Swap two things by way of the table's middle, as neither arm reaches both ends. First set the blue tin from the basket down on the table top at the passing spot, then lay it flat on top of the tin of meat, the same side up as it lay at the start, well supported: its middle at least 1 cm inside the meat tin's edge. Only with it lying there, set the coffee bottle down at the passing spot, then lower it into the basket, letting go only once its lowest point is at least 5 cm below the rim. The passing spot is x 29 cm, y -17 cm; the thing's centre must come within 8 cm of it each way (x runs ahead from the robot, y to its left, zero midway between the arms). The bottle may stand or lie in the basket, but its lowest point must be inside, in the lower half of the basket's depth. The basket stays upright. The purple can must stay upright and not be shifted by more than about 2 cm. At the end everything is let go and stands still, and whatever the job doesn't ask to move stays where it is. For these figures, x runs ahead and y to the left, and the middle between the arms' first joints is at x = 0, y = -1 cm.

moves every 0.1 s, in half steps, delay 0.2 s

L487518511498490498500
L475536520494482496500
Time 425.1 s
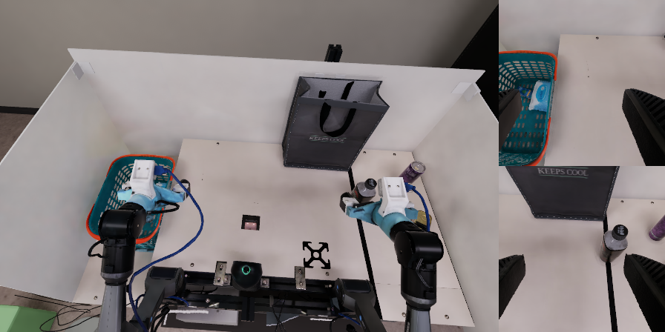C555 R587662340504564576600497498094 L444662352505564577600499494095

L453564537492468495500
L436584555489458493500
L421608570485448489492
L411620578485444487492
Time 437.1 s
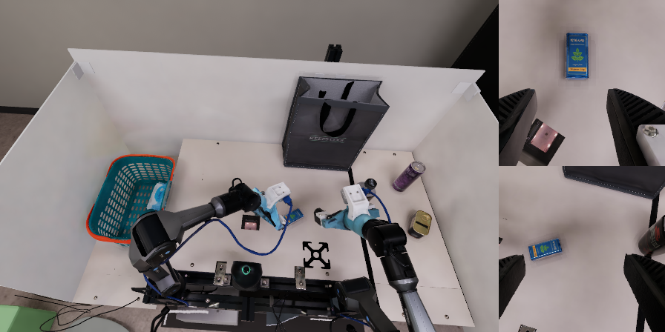C555 R571692344485577562597499526094 L531712350549585519547492412065

R426622531486472495500 L389404484514478497505
R434612531488476495500 L395416487512480499505
R446586526492482497500 L413438492508482501500
R455568521496486496500 L429452495506484502500
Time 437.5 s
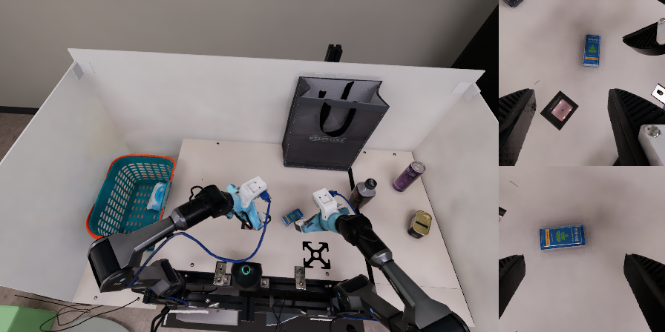C555 R558717348478586547590499544094 L512692346552579532556497417069

R473536514500492498500 L456470499504488502500
R487516509 L474484504502492502500
R496504506 L486492507502494502500
R498502506 L490494507
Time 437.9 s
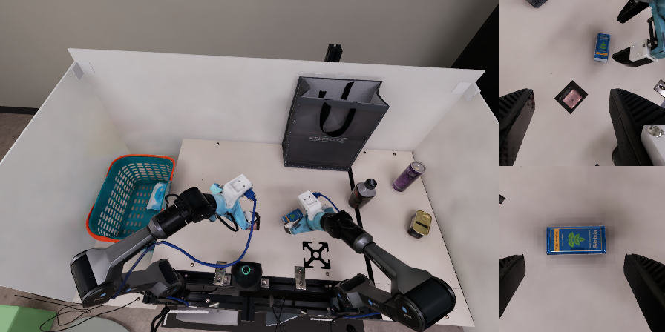C555 R552725349476587543587500549094 L505686345550579536560498420069

R500502504 L490494507
R500502504 L490494507
R500502506 L490494507
R500502506 L490494507
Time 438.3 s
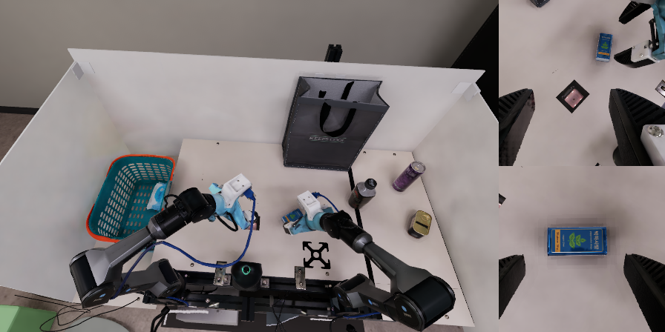C555 R552726349476587543587500549094 L504686345549579537561499421069

R500502506 L490494507
R500502504 L490494507
R498502504 L492494507
R498502504 L492496505
R500502504 L494496504
R500502506 L496498502
R500502506 L496498502
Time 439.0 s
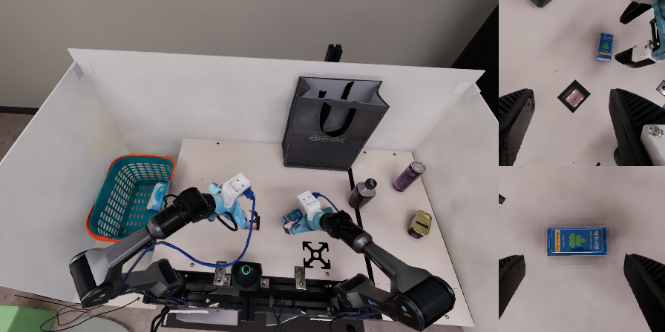C555 R552726350476587543587500549094 L504686345549579538562499421069

R500502506 L496498502
R500502504 L496498502
R500502504 L496498502
R500502504 L496498502
R500502504 L496498502
R500502504
R500502504
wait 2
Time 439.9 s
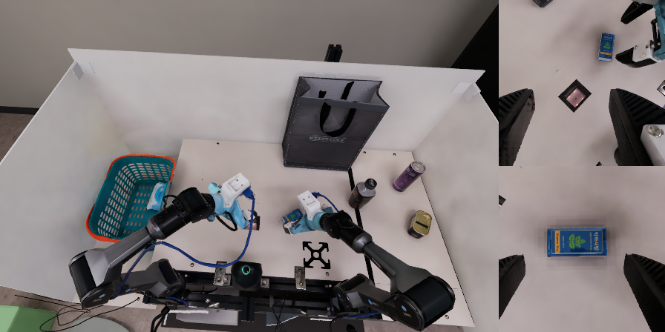C555 R552726350476587543587499549094 L503686345549579538562500422069

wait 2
R495516510
R489532519
R486544527
R484548531
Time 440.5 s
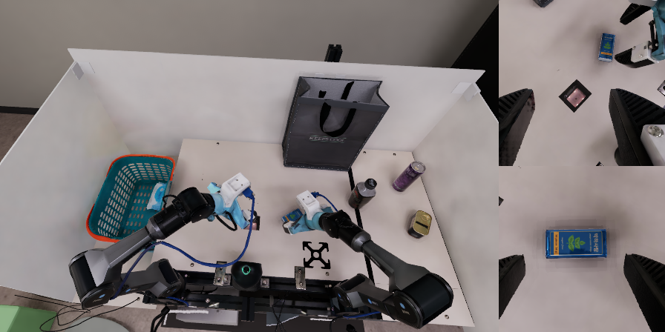C555 R552727351476587543587499549094 L503685346549579538562500422069

R484548531
R484546529
R487528519
R493512511
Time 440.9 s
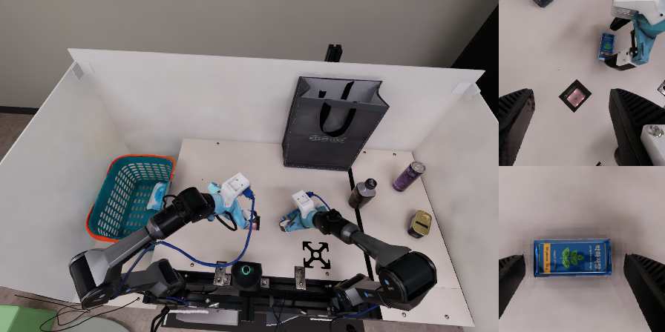C555 R549737356477588543587499549094 L503685346549579538562500422069

R496500504
hold
R498498500500498502460
R498498500500498502460
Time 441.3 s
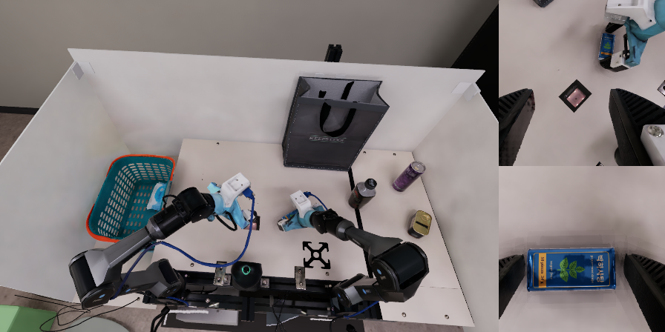C555 R549739357477587543587499549094 L503685346549579538562500422069

R498498500500498502460
R500498500500502502460
R502498502500502502460
R502500502500502500460
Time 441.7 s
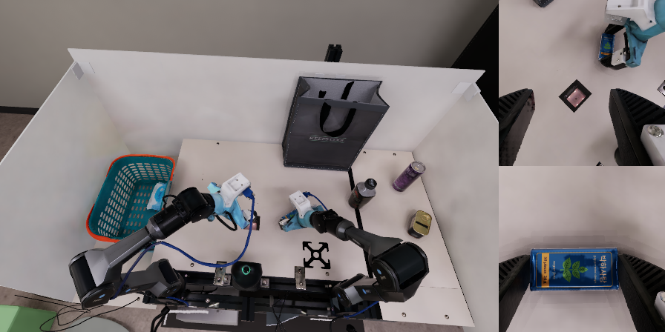C555 R548739357476587543586499551078 L503685346549579538562500422069

hold
hold
hold
hold
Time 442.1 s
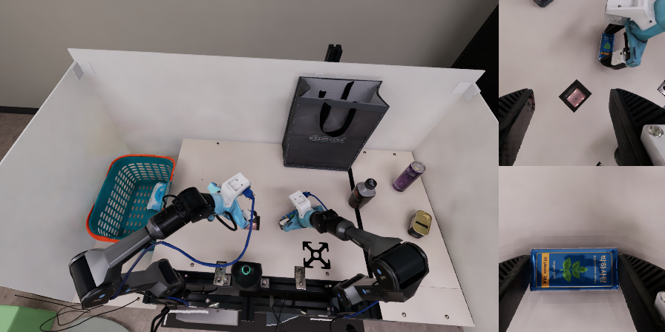C555 R548739357476587543586499551078 L503685346549579538562500422069

R502476498
R506456498500504502490
R529426484500514502490
R550404476500524502490
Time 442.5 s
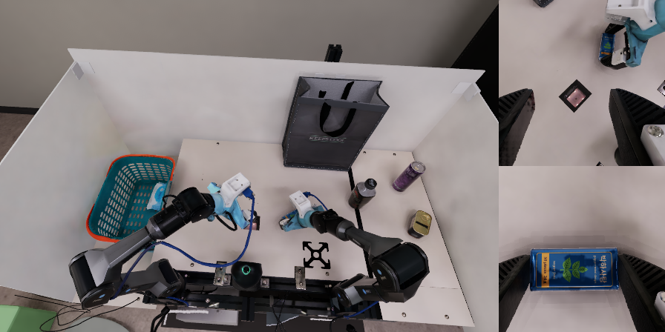C555 R548738357476587542586499550078 L503685346549579538562500422069

R589416458498544500490
R620436441496558498490
R632456434494568498490
R633470430494572498490
